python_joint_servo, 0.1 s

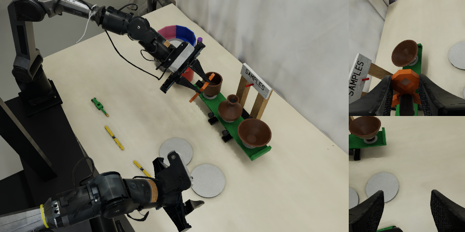R joints -5 37 -22 -4 32 7, 212 -335 216, 73 -13 -67, -18 -98 0, 56. L joints -40 110 -87 -49 21 93, 389 -106 257, 45 -71 -53, -85 -17 -49, 31. Camera 48 -518 870, 30 48 -82, 85 -52 1
right.servo_j([-0.086, 0.642, -0.391, -0.069, 0.556, 0.119])
right.gripper.move(0.056)
left.servo_j([-0.692, 1.912, -1.513, -0.853, 0.365, 1.619])
left.gripper.move(0.031)

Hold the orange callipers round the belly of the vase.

left.servo_j([-0.718, 1.917, -1.539, -1.024, 0.205, 1.584])
left.gripper.move(0.000)
